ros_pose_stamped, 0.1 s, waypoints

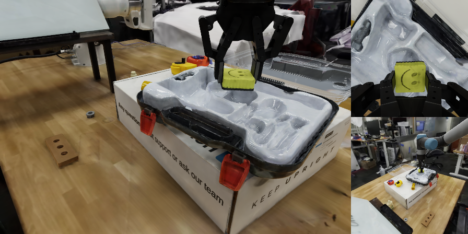R 556 -229 199, 0 0 -100, 59 -81 0, 46. Camera 208 -388 331, 66 56 -51, 64 -77 -1
pose: {position: {x: 0.5559, y: -0.2295, z: 0.1990}, orientation: {x: 0.950, y: 0.311, z: 0.000, w: 0.001}}
gripper: {position: 0.0458}

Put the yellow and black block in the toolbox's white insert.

pose: {position: {x: 0.5553, y: -0.2302, z: 0.1982}, orientation: {x: 0.950, y: 0.312, z: -0.002, w: -0.001}}
gripper: {position: 0.0637}
